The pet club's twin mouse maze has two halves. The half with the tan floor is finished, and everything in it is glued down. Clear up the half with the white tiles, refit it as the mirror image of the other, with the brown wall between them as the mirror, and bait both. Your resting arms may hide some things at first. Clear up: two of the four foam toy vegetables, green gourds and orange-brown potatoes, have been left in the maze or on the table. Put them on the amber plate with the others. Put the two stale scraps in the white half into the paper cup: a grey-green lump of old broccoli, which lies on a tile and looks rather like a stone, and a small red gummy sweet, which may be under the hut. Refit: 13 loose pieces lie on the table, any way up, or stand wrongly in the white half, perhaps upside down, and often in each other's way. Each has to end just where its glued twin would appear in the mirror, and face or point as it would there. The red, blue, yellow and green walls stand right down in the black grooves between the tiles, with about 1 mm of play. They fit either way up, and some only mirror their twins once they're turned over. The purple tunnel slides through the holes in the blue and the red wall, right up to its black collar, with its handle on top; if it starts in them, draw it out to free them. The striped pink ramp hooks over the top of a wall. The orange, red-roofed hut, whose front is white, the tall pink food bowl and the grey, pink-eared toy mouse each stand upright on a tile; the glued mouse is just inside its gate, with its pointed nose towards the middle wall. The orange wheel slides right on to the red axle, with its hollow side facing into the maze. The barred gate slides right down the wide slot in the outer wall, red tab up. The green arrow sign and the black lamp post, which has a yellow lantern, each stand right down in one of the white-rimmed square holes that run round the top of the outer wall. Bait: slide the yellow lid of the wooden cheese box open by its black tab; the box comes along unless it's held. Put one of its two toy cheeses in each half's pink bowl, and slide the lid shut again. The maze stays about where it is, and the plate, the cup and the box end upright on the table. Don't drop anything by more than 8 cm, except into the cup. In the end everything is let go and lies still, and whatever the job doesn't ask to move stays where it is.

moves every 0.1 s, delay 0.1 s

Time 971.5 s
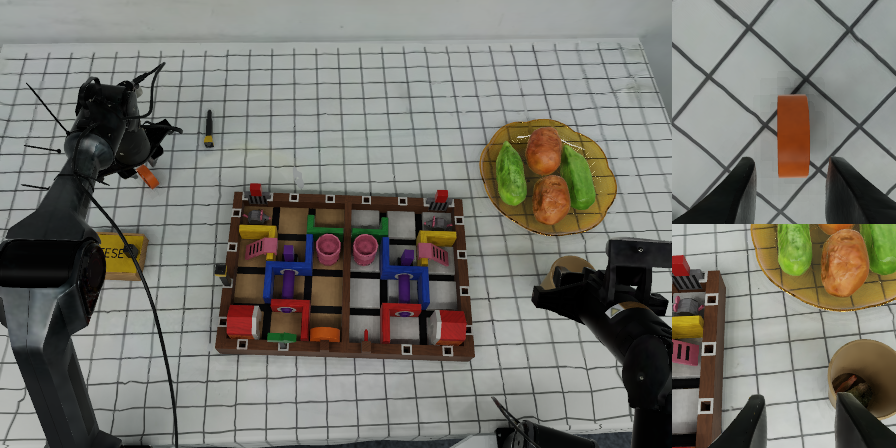C566 R579660305506574566600498494028 L420704367486598517572499569029

L496524506
L497516503
L498508501
L498504499
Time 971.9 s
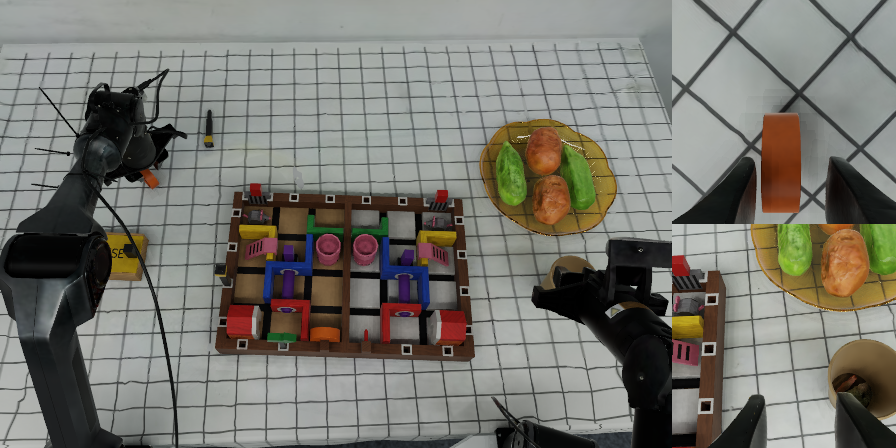C566 R579660305506574566600498494028 L420709369486597517572498570029

L498503498
L498504498499500500472
L498504498499500500472
L498503498499500500485
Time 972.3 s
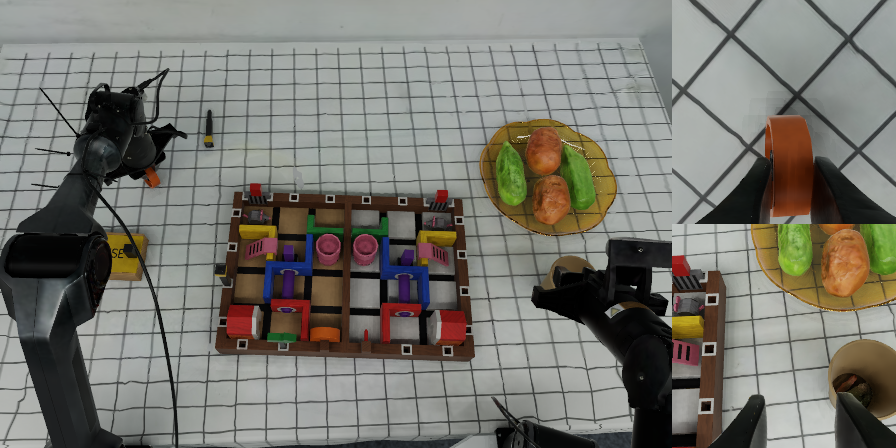C566 R579660305506574566600498494028 L420709369486597517572498570016

L498503498499500500485
L498503498499500500485
L498503498
L498503498
L498503498
L498502498
